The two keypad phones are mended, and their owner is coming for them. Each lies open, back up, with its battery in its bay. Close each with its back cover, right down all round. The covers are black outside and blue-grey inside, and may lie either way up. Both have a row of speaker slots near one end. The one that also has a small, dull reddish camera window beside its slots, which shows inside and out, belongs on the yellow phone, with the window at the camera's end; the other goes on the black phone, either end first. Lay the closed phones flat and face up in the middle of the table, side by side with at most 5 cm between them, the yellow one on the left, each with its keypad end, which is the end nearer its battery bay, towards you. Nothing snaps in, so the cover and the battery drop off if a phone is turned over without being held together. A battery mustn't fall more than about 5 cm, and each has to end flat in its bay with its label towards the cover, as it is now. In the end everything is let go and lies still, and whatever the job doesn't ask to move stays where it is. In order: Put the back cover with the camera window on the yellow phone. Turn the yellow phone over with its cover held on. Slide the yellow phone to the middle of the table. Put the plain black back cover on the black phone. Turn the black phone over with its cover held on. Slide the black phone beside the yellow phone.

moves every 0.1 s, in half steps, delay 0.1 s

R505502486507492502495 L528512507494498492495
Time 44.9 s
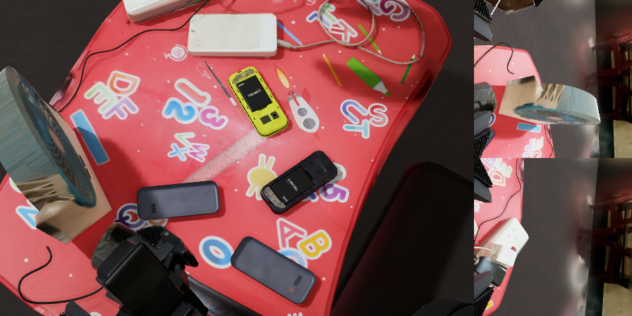C567 R491704412424558531538502592082e612667353 L457706303437558552564500577082e564657222

R509504476515484504500 L554526513488496484495
R517510465517482503500 L568526522487496479500e494506509
R511508477508488501500e549482536 L538512514493498488500e481504491
R511508477510488503495e549480543 L539510516493500488495
R512504479518484504500 L552522514488496484495
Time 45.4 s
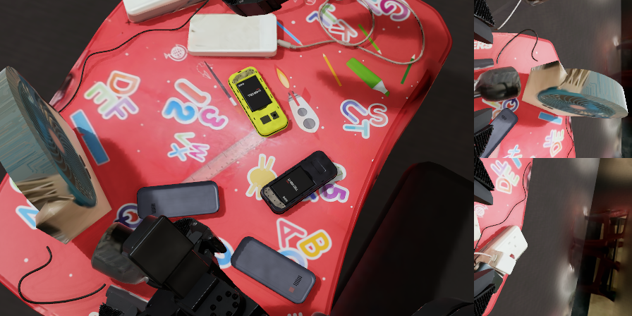C567 R493704407419552528528493596078e622664357 L468712305444570544561500579077e563658224

R516514461517480503500 L568526525489496481500
R511512475508488501500 L540512518495498489500e491508512
R511510477508488501495 L539512516492498489495e487510512
R511506475515484504495e531480522 L551522512485496483495
R517512465517482503500e535478524 L568526525489496478500
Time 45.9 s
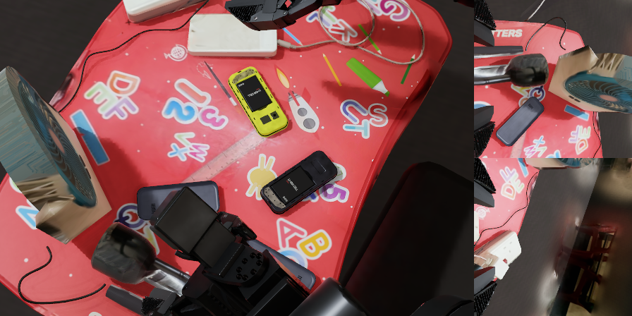C567 R495705401414545523516482597073e630660361 L481718307453582533558500581072e563660230

R512512476510490500500 L539516519496498488500e501508524
R511510477508488501495 L539518516493498488495e498506524
R511504475515484504500 L552526509485496483495
R516512471515482504500 L563526521489496481500
R511510477508488501500 L541516515493498488500
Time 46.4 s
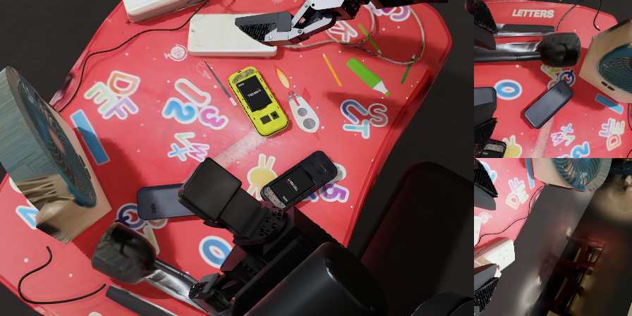C567 R498706395410540517505470595067e636656365 L494723311464590524555500584065e564663239

R510510483507492502500 L533514511495498489495
R507504482508490504500 L532514509495498489495
R510510483507492502500 L530516510495498489500
R508506487506494501500 L524512509494498492500
R506506488504494502500 L522508509495500494500
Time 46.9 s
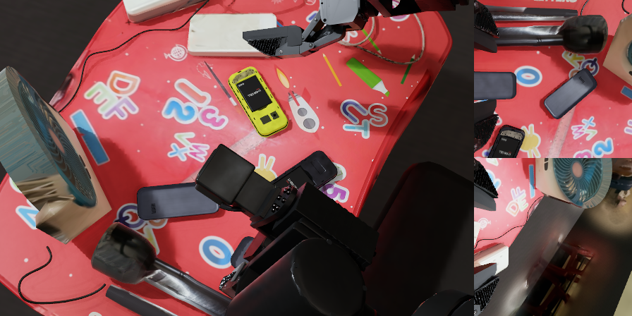C567 R499707391407536512498464593066e639654367 L503727313473595517553500585060e561664242

R504504492504494502500 L518506507
R505506494 L515506507499500496500
R505504494503496500500 L514508505496498495500e484504492
R504502492504496502500 L514508505496498495500e480504490
R505504494504496502500 L512508503
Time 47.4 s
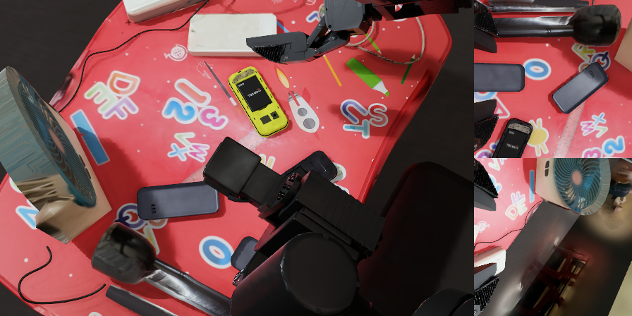C567 R500707389406534510496461592066e639653368 L507729314477596514552500585059e559665242

R504504495 L508504501
R503504498 L504502499
hold
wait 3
R507504480508488507500 L494530502499500498500
R514506465515478514500 L491554504
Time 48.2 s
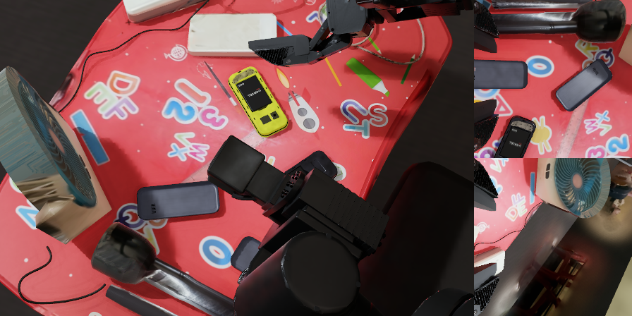C567 R501707387405531508494458591066e640653369 L508730315478596514552500585059e557665240

R515514474512484509500 L488544501
R512510479509486508500 L492534503e452504475
R509504476510484510500 L491534504e447504472
R512510479510486507500 L492536499
R508506484508490507500 L496526505
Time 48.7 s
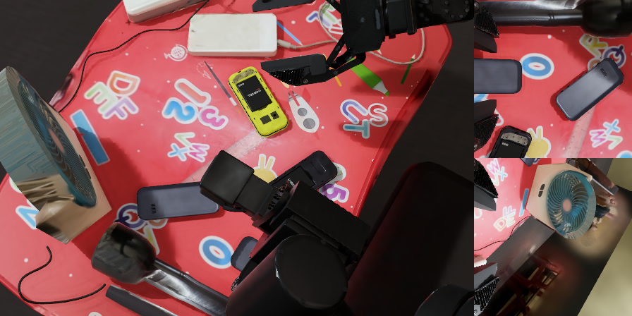C567 R504708380403522496485448584066e639652372 L506741315478597513552500585059e548666236

R507504485508490507500 L497516502
R505504486508490507500 L497508502e465500486
R506504488506492505500 L497506502e461500484
R505504489505492504500 L496508501
R505504489505492506500 L500506503
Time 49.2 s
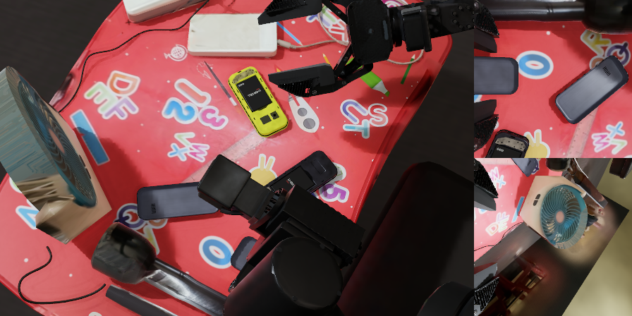C567 R506709375402517488481442579066e638652374 L505745316478597513552500585059e543666233

R505502489505492506500 L498506501
R504504492504494502500 L498504501e477498492
L498502501500500500480e477498492
L498500501499502498480
L498500501499500498484
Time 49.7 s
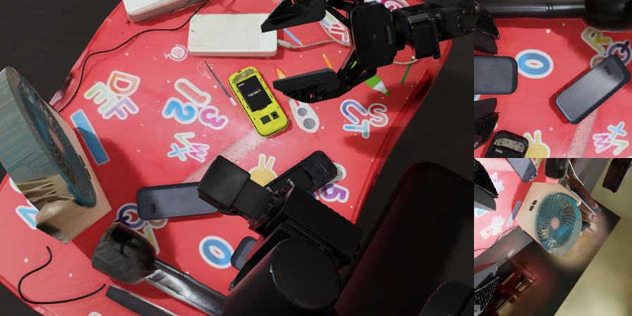C567 R507709373402514484479439576066e636652376 L505746316478597513552500585053e540665232

L498500501500500500490
L500500500500500500490
L500500500500500500490
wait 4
R507504482508490507500 L499472506505498494490
R514506465515480514500 L499442513508498487490
R511508475511486512500 L493446515508498491490
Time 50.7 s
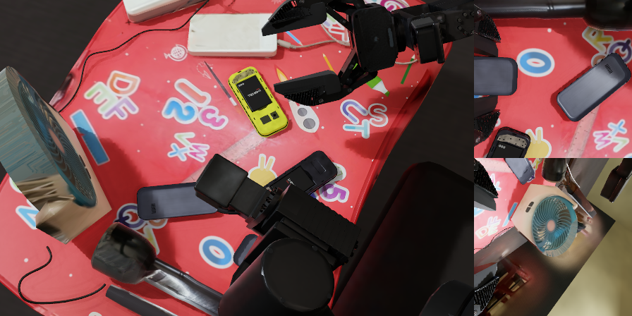C567 R508709370403511479477435573066e635653377 L506743316482597514552497585050e539666232

R513508473508484514500 L492466523514496485490
R516508461508476521500 L496476525518496474490e463498497
R518512457509474523500 L491476529520496470490e450496497
R515510459509474523500 L487478527519496471490
R515508457509474523500 L490478530519496471490
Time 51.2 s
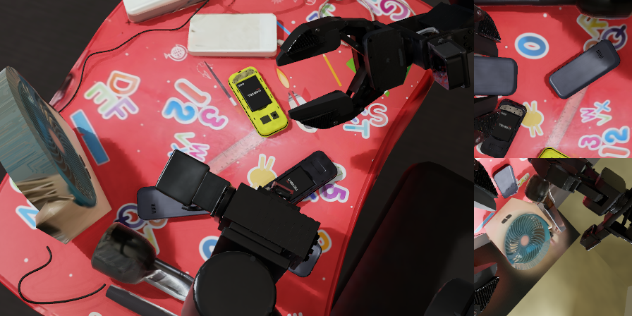C567 R513711360408497460476424561066e624656381 L506734323502596528547474584050e533665233

R512508459509474523500 L491480529519494471490
R514506458508474524500 L490480527519494471490
R512506456509474526500 L492480526519496471490e456492500
R504504472505484514500 L491478529520496473490e454492502
R496500491 L492480526519496471490
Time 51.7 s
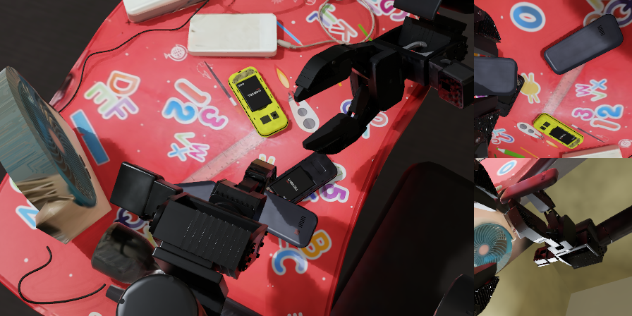C567 R518713350422483440481415549066e608659384 L506729331525586545533448579050e524665235

L496480528520496470490
L490480527519496471490
L491478529519496471490
L492476530520496470490
L495478531520496470490
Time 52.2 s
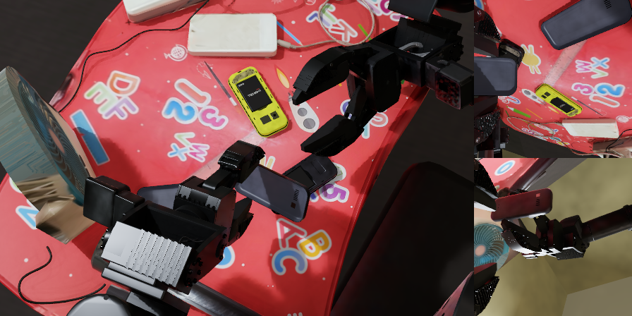C567 R517713349423483439481415548066e607659385 L505723338544566560514429569050e515663239

L495478531519496471490e451484524
L497480530517496473490e449482522
L494488519513498478490
L496490515510500483490
L498492511506500491490
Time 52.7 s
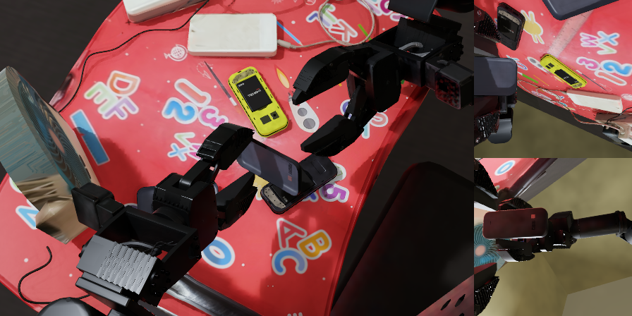C567 R517713349423483439481415548066e607659385 L505718344555544571493418556050e505660246

L498492511506500491490e476488505
L501494512507498490490e470484507
L497496510506500491490
L500496510506500488490
L498492511506500488490
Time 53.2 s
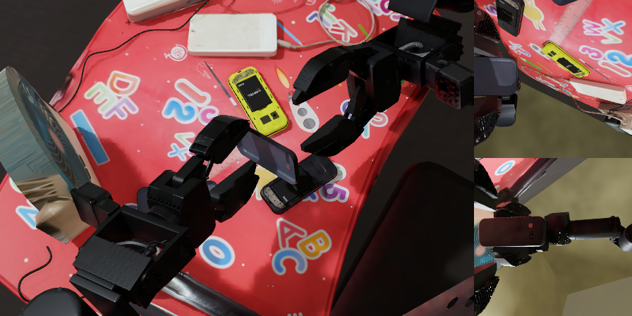C567 R517713349423483439481415548066e607659385 L504716347558533574484415550050e500657249

L499498506
Le490494497
Le494496492
hold
hold
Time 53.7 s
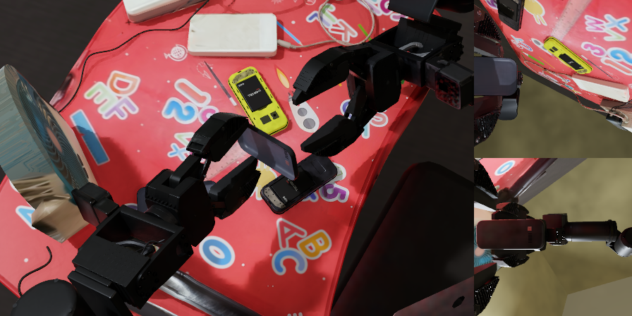C567 R517713349423483439481415548066e607659385 L504715348560529575480415549050e497656253

hold
hold
hold
hold
hold
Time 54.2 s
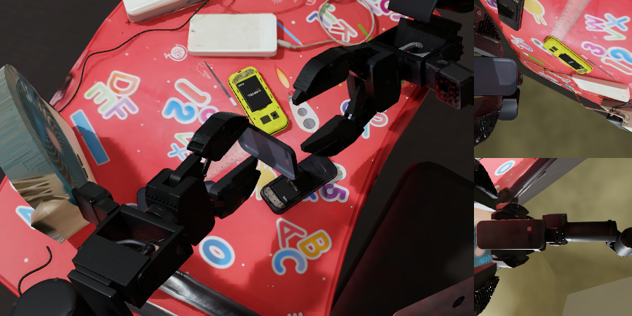C567 R517713349423483439481415549066e607659384 L505715348560529575480415549050e497656253

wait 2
R482496486
R469494475
R467490475
R473494483
R478494487
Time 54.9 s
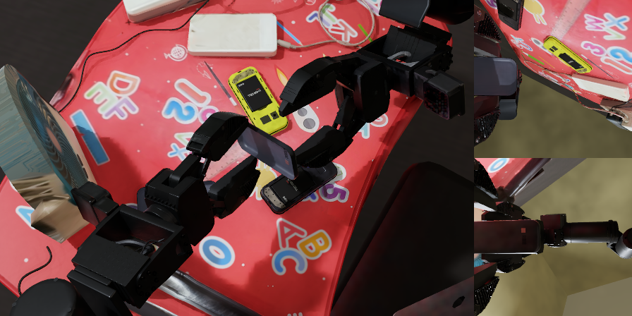C567 R512712344423483438480415549066e605660383 L504715348560529575480415549050e497656253

R481494491
R484496495500502500500
R485496493
R490496497
R490498497
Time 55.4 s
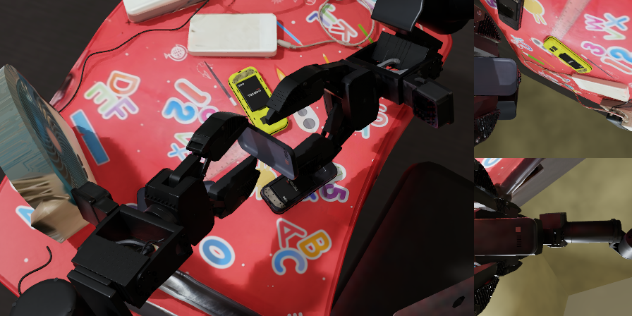C567 R509711341423483439480415549066e604661381 L504715348560529575480415549050e497656253

R488498497
R486496495
R491498502500502500473
R495498504500502500473
R498500504500500500478
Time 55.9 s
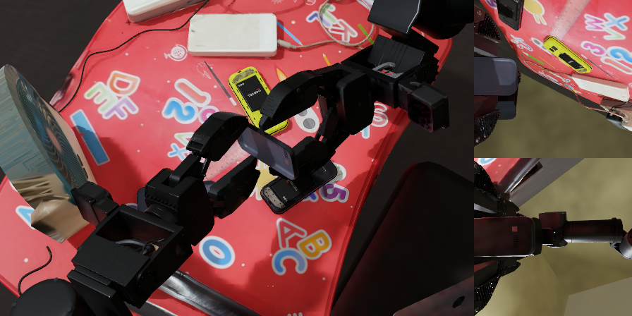C567 R507710340423483439480415549056e604662380 L504715348560529575480415549050e497656253

R497500502501500502489
R497500502501500502489
R498500501500500500489
R498500501
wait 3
L500500500500500500514
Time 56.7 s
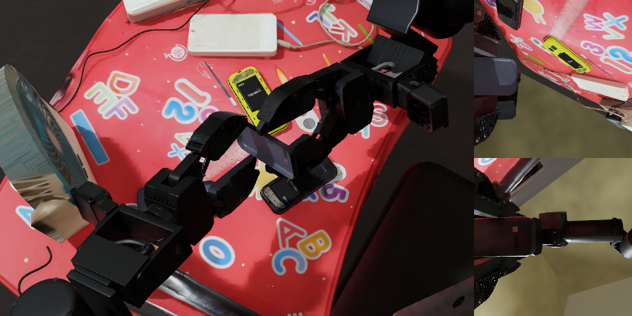C567 R507710340423483439480415549050e604662380 L504715348559529575480415549050e497656253

L500500500500500500513
L500500500500500500511
L500500500500500500505
hold
hold
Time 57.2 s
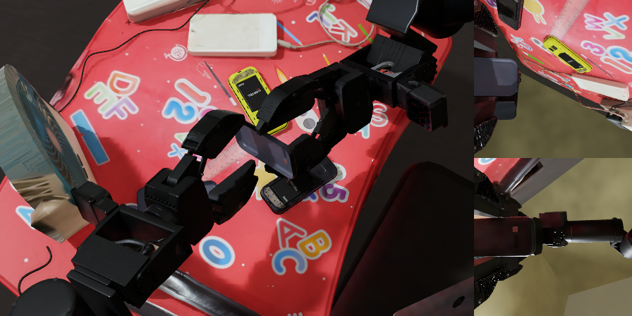C567 R506710340423483439480415549050e603662380 L504715348560529575480415549062e496656252

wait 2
L482490479
L465482456
L467488465
R502508513513498491490 L465486466
R504516529523496481490 L462480456e469472468
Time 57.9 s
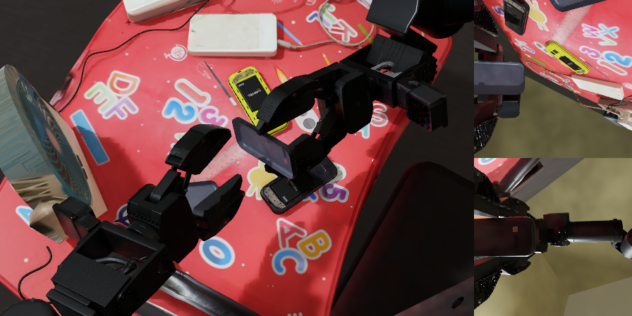C567 R506711340423485438478415548050e604661380 L500713342560529575481415549062e495654248

R504506529516498488490 L465488466e471474467
R504504522516498488490 L517506483504488509500
R506514525523496481490 L562510497512476513500
R505508526518498487490 L559514482506484505500
R502506523516496488490 L555512484508484507500
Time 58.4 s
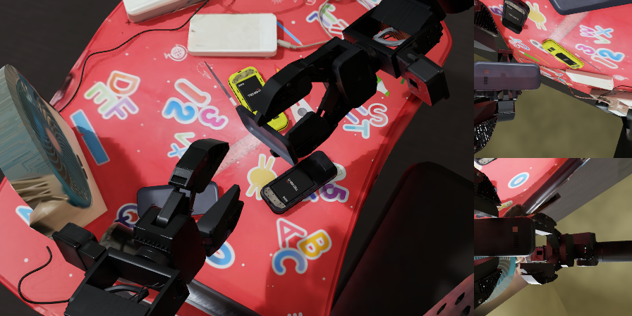C567 R507715347424508436464412532050e613658385 L501712337550528582481412543062e500654232

R506514525523494481490 L552508497514474512500
R502506526518498487490 L556512489508484507500
R503504520516496488490 L558512487508482507493
R506514525523494481490 L552508494512472513493
R503506525518498487490 L555512490506484505494
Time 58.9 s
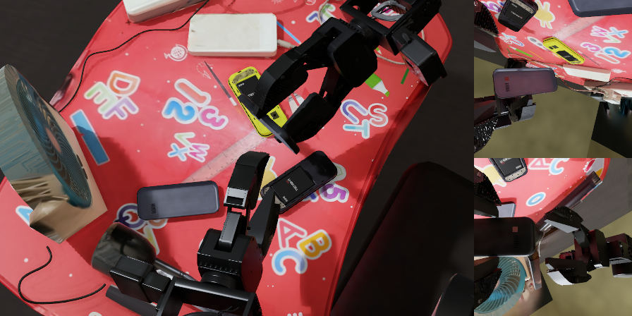C567 R509718352429530436450415516050e618655388 L512714336531524592483406530060e519656217

R503504520516498488490 L556510491508484504494
R507516527522494479490 L551508495512474513500
R502506523516496488490 L557510493508484507500
R498502524516496488490 L555508494509482506495
R504514529523496481490 L554508495514474512500
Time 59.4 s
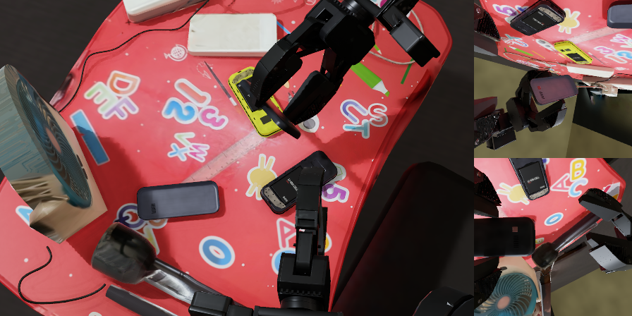C567 R510722358437549440438422501050e620651392 L524717334513518597486403520052e539655210

R499504523516496488490 L557510493508484504500
R500502520516496488490 L557510493506482505495
R505512531525494479490 L552512494512474513500
R500504520516496488490 L561512495508484504500
R497502517515496489490 L554520495506484505495
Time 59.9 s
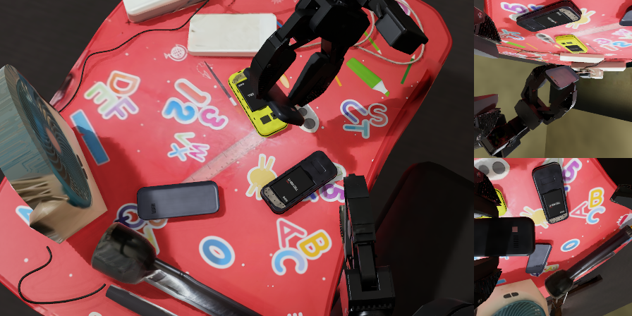C567 R511725365448568449427434486050e619649395 L537718333493508599493401508046e557653212

R506514525521496482490 L551522495509476513500
R499504523518496487490 L562524497506484505500
R499504518515496489490 L547538500504490502500
R504508522517496485490 L530556503504492505500
R502508523518496484490 L539564509501494502500
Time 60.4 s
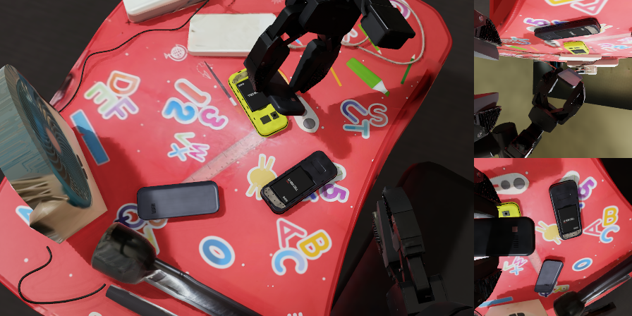C567 R512728371460581458419447474050e616649397 L548725332479501598499400501042e568654221

R498506521519496486490 L530564510e482536567
R498508521518496487490 L524568509e469538572
R499506518515496487490 L518566511
R498504511510498490490 L511540512
R499508518515496487490 L500516507
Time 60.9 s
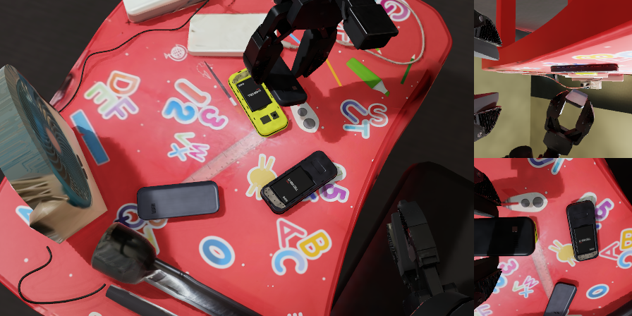C567 R513730376472591470414463465050e611649398 L555741334477500597500400500042e565662237

R504514529525494479490 L498502501
R501512532525494479490
R501510524520496483490 Le483506500
R501510522517498485490 Le480506500
R500504510510498493490 L504500502
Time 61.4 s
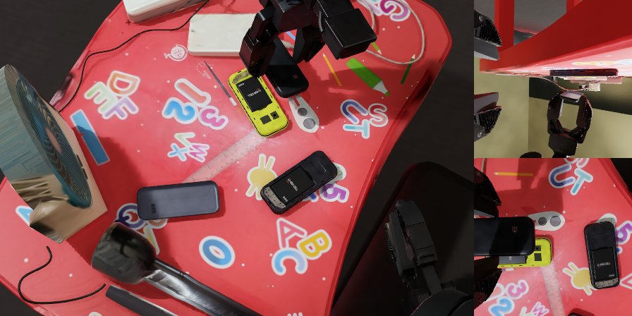C567 R515734383489599487411485457050e603651397 L555742334476500597500400500042e564663240

R499504508506498495490
R501506514508498491490
R501506514510498490490
R499504513511498492490
R502506513511498492490 Le483506500
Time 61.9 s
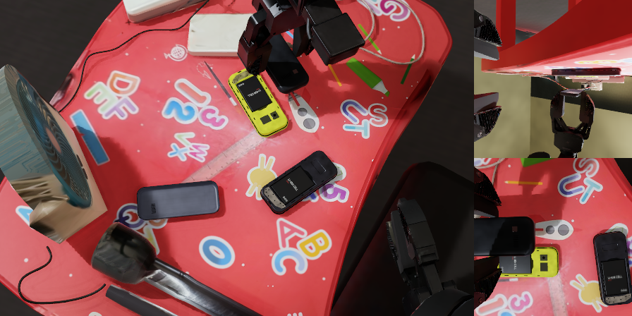C567 R515735386497600495411495454050e599652397 L555742335477500597500400500042e562663239

R499504508508498494490 Le483506500
R498502504 L506500501
hold
hold
hold
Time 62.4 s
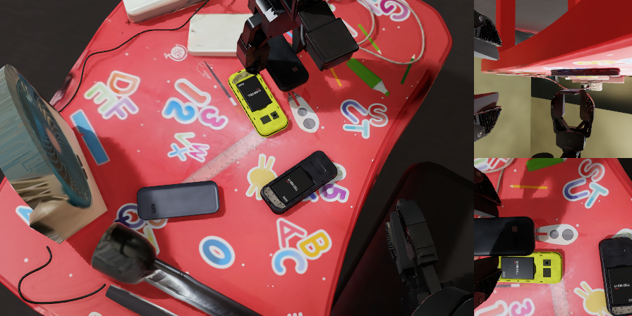C567 R515736388500600500412500453050e597652396 L555742335477500597500400500042e561664239

hold
hold
hold
hold
hold
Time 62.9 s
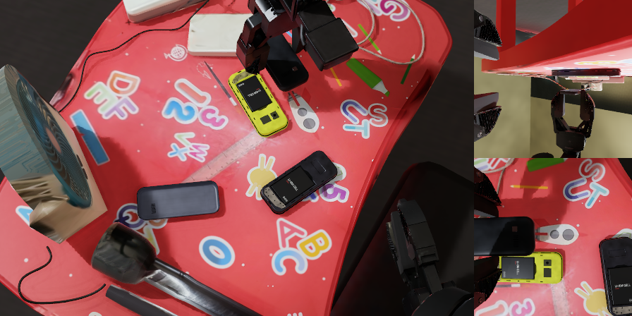C567 R515736388500600500412500453050e596652396 L555742335477500597500400500042e560664239

R487508479489500505506
R474516457479502513500
R471520450478502514500
R476520453479502513500
R486514471486502508500
R498512491
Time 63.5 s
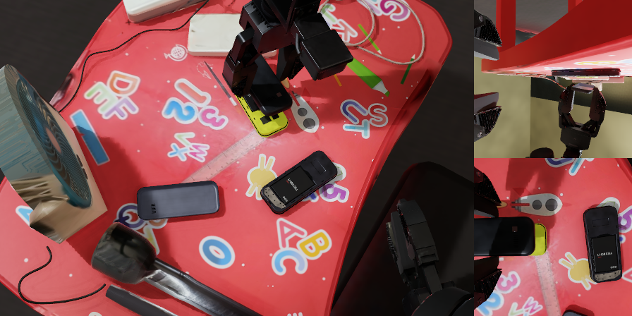C567 R509739378490598485412484455051e596654394 L555742334477500597500400500042e560664239

R502514499
R500518497
R500518497
R498510491
R496502488
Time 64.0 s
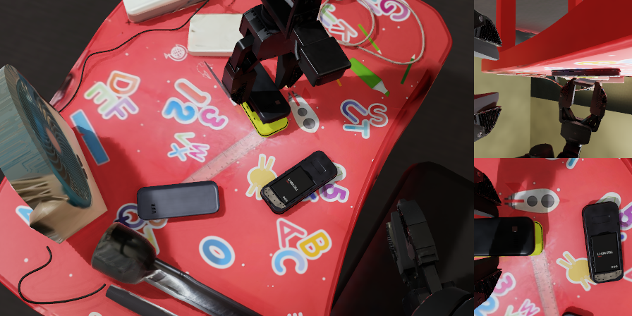C567 R508743377489598483412483456051e595654393 L555742334477500597500400500042e560664239

R494500482
R495500484
R497502485504498492500
R497504490509498481500
R492502489510498480500
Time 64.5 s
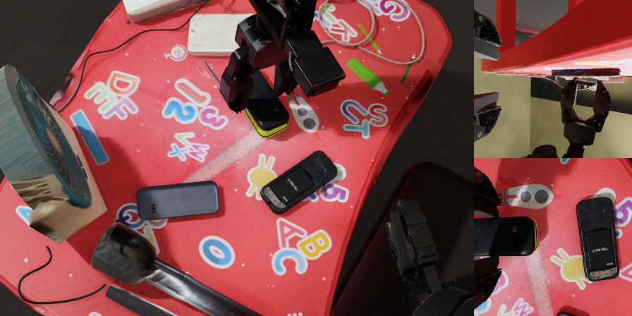C567 R508744374494599486411488455051e592655391 L555742334477500597500400500042e560664239

R492504493510498480500
R497506492510498490500
R500506493511500502500
R505508489509500506500
R507508485509498506500
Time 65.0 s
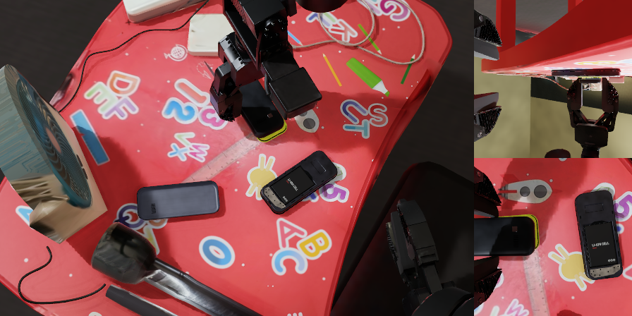C567 R506745373502600496411500454051e585657388 L555742334477500597500400500042e560664239

R508508487
R509508488
R508508491
R510508493
R510508493
R510508493
R510508493
R510508493
R510508493
R510508493
R510508493
R510508493
R510508493
R505498496
R500488500
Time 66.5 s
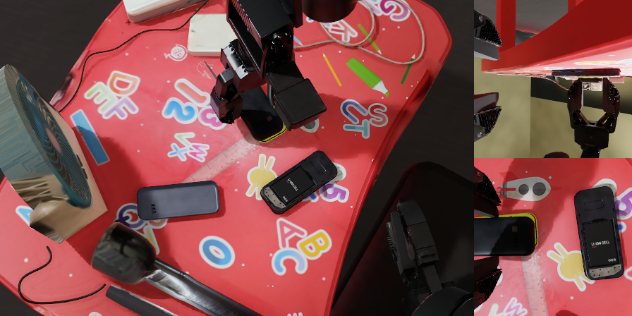C567 R506745372500600500411500454051e586657387 L555742334477500597500400500042e560664239

R495484504499496488500
R489480508501492477500
R483480507501490474500
R486482508501490474500
R492490509502496486500
